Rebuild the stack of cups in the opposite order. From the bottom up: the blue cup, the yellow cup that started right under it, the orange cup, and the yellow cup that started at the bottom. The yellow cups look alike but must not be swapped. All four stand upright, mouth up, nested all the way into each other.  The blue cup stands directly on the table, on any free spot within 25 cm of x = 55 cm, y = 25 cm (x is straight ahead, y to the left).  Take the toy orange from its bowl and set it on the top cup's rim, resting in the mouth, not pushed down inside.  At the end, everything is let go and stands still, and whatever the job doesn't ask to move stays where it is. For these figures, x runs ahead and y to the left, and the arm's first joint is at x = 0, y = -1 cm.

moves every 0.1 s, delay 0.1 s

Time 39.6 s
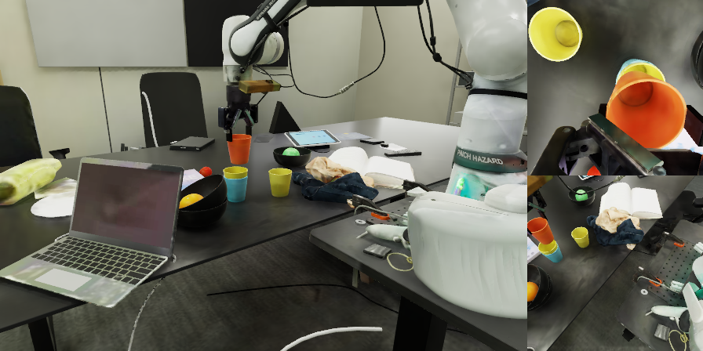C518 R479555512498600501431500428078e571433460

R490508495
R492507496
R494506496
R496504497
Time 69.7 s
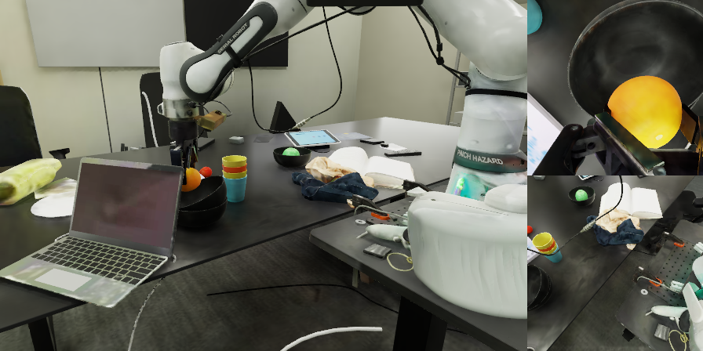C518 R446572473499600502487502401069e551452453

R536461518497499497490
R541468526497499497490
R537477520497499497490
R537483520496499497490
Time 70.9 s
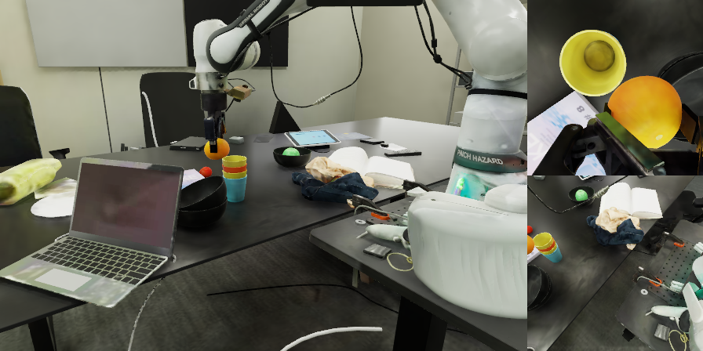C518 R465559501501600502487502401069e564440461

R525493515
R523493512
R522493509
R519493506
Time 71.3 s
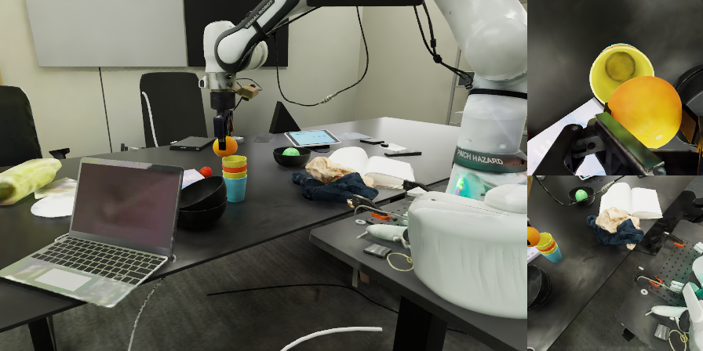C518 R469559507501600502487502401069e566439463

R517493503
R516493501
R515494501
R515494501
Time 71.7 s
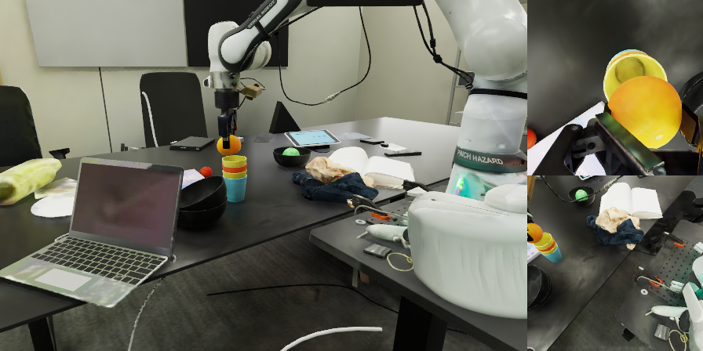C518 R472559511501600502487502401069e567439464

R515494501
R514494499
R513493497
R511493494
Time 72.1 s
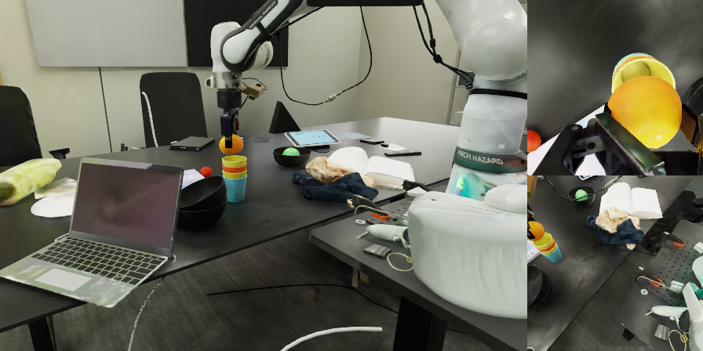C518 R473559513501600502487502401069e567439465

R510493493
R510494493
R510494493
R510494492
R510494493
R510494493
R510493493
R510493493
R510493493
R510494493
R510494493
R509494494
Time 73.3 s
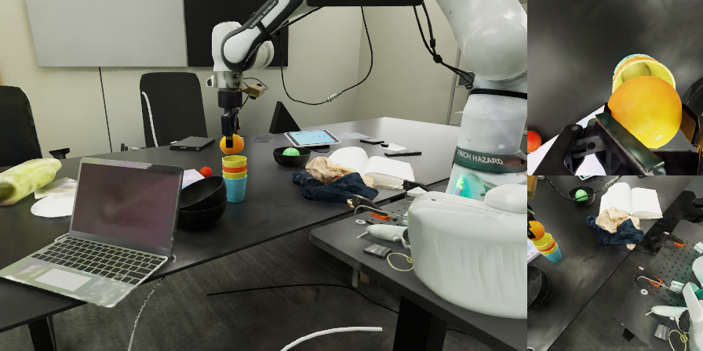C518 R474558513500600501487501401069e568439464

R508495494
R507496494
R507497495
R507497495
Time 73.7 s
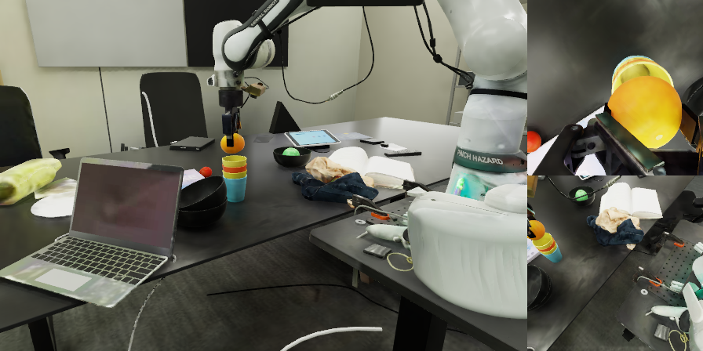C518 R474558513500600501487501401069e568438464

R506497495
R506497495
R506497495
R506497495
R506497495
R506497496
R504497497
R503498498
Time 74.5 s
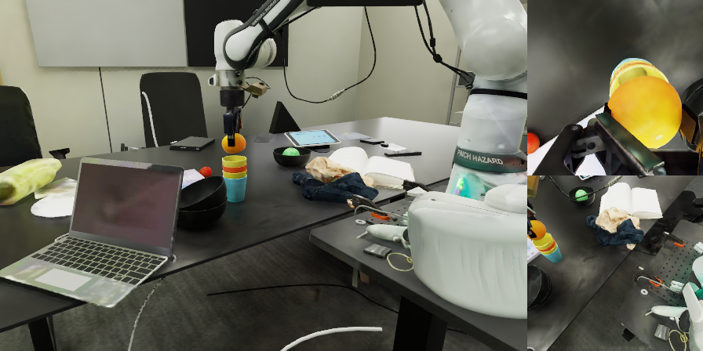C518 R475557512500600500487500401069e569437464

hold
hold
R498501499
R498501499
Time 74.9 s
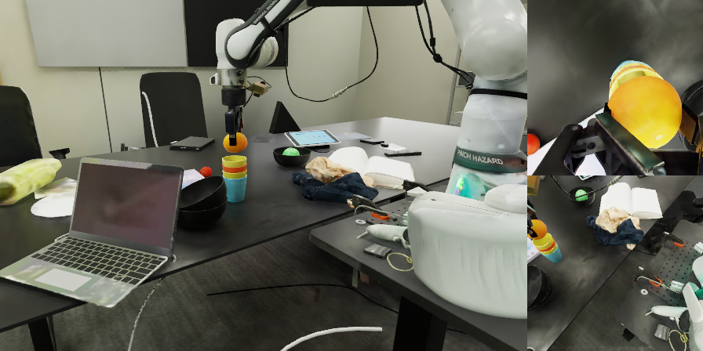C518 R476557512500600500487500401069e570436463

R498501499
R498501499
R498501499
R497501499
R498501500
R498501500
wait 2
R498509500
R498515500
R498520500
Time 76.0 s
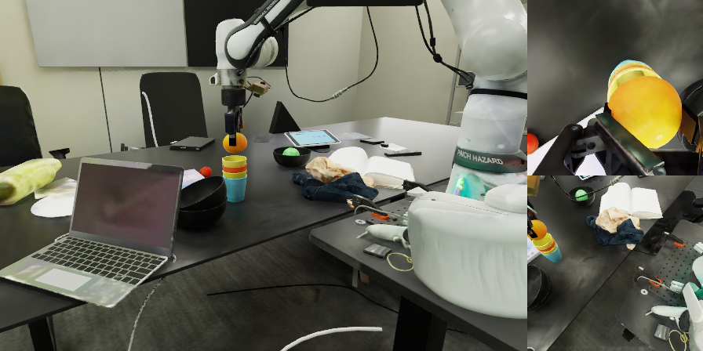C518 R476557511500600500488500401069e570436464

R497521501
R497520502
R496518503
R497516504
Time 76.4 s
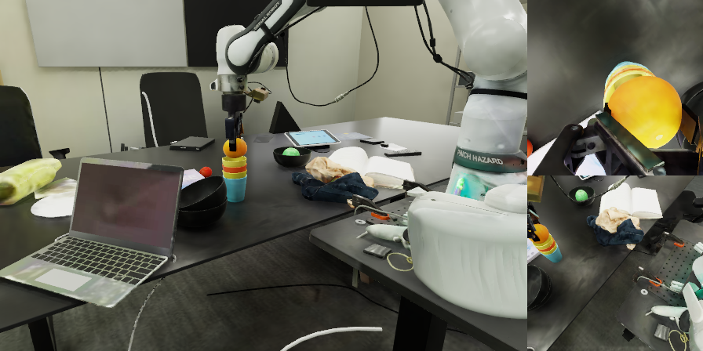C518 R476562510500600499488499401069e569438464

R497516505
R497515505
R497514505
R497511506
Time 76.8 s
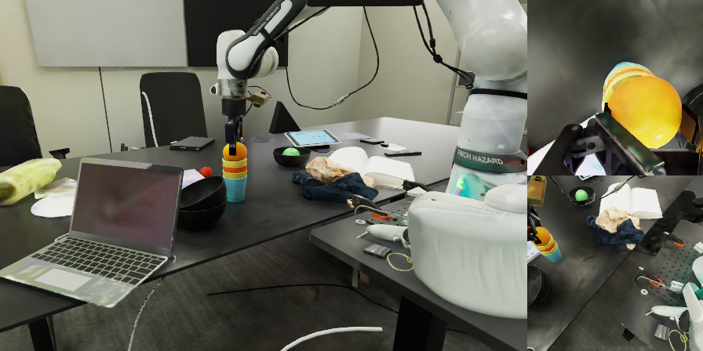C518 R476564510499600499488499401069e568439465

R497509506
R497507506
R497506506
R497506506
R497505506
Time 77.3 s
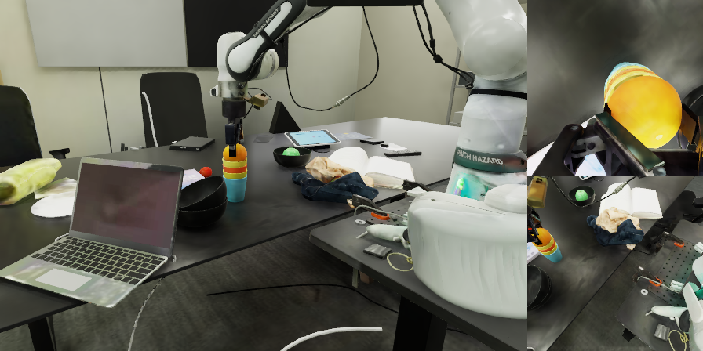C518 R476566510499600498488498401069e568439465

R497504505
R497503503
R497501502
R497500502
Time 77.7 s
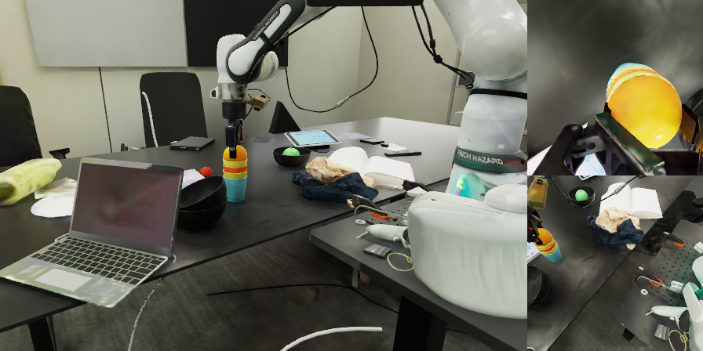C518 R476567511500600499488499401069e567440466

R497500502
R497500501
R498500501
R498500501
R498500501
R498500501
R498500501
R498500501
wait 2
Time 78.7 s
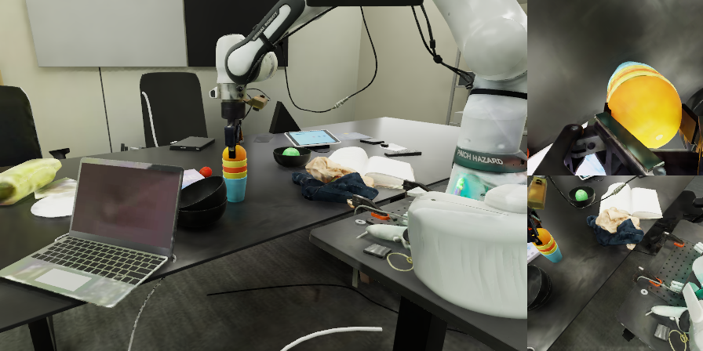C518 R475567511500600500488500401069e567441466

hold
hold
hold
hold
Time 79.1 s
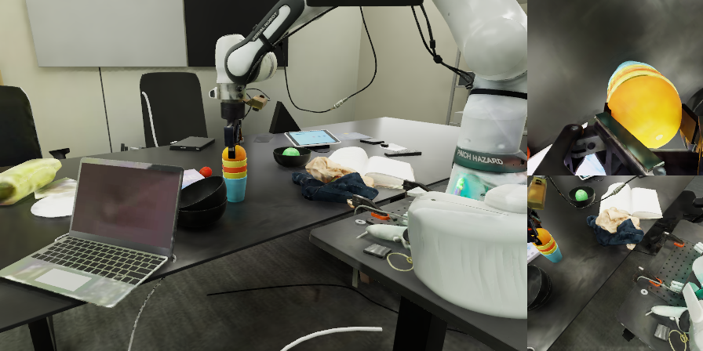C518 R475567511500600500488500401069e567441466

hold
R501499500500500500520
R501499500500500500520
R504490498499500499520
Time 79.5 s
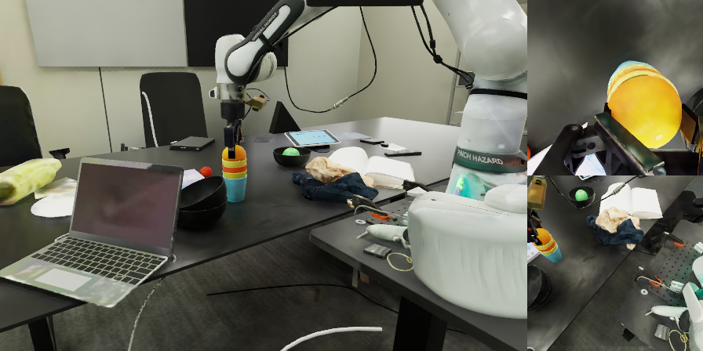C518 R475567511500600500487500401075e567441466

R507482496498500497513
R508467496498500497500
R507454495
R506451494
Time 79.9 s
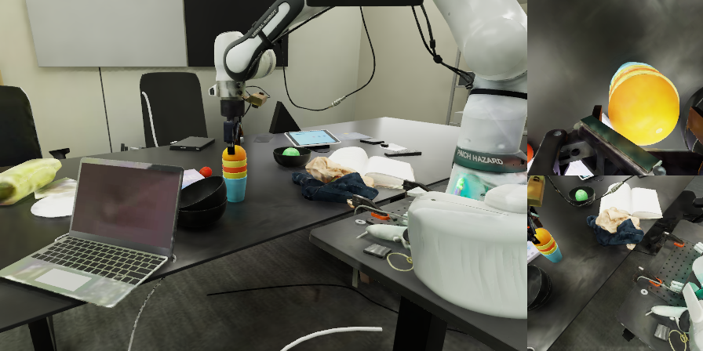C518 R475562513502600500487501401088e568439465

R506453492
R507464490
R507474490497499500500
R507484490496499500500
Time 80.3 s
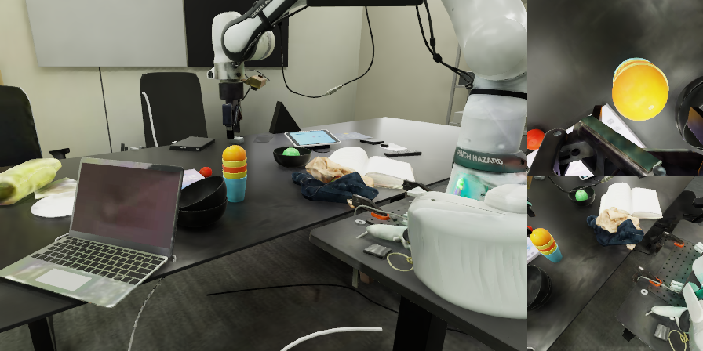C518 R475551513502600502487502401088e570435462

R507489491496499500500
R506493491496499500500
R506494491496499500500
R506494491496499500500
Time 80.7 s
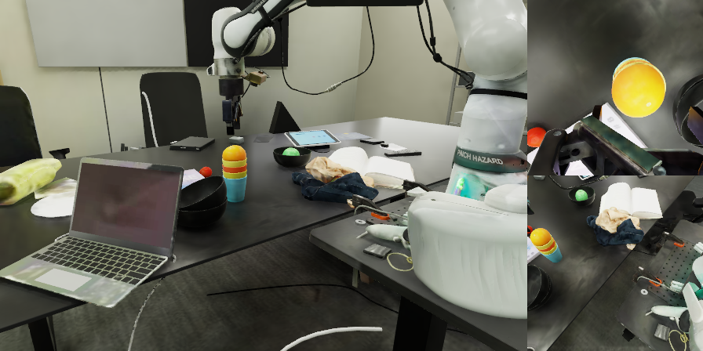C518 R475550513502600502487502401088e570434462

R506494491496499500500
R506494492496499500500
R505494492496499500500
R505494493497498501500
R505494494498498501500
R505495495498498501500
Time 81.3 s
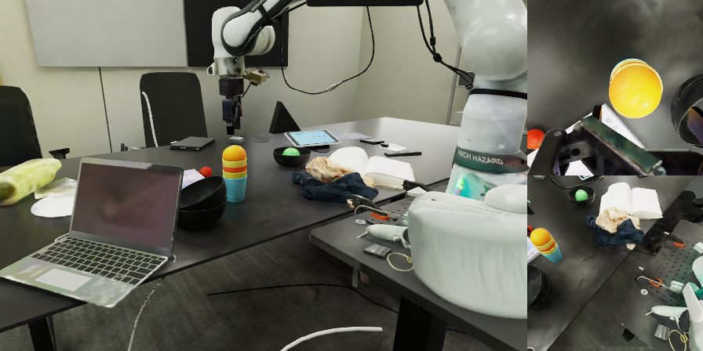C518 R476549512503600500486501401088e571434462

R505496495498498501500
R505496495498498500500
R505497495498498500500
R505496495498498500500
R505496495498498500500
R505497495498498500500
R505497495498498500500
R505496495498498500500
R505496495498498500500
R505496495498498500500
R505496495498498500500
R505496495498498500500
R505497496
R505498497
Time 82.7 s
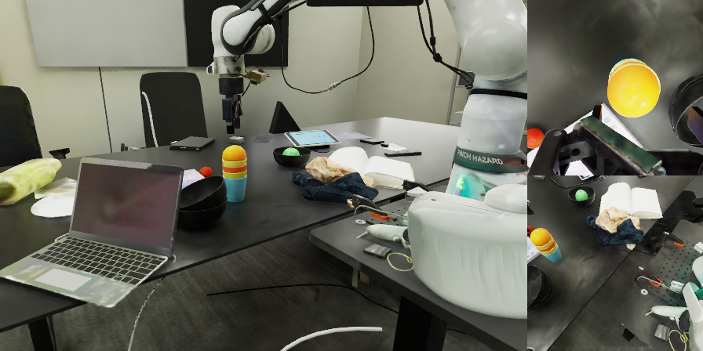C518 R476548511503600500487500401088e571434462

R505499498
R504500498
R503501497
R503501497
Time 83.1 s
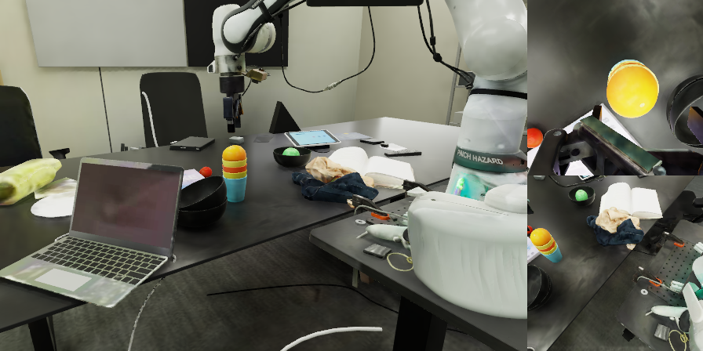C518 R476548511503600499488500401088e571433462

done
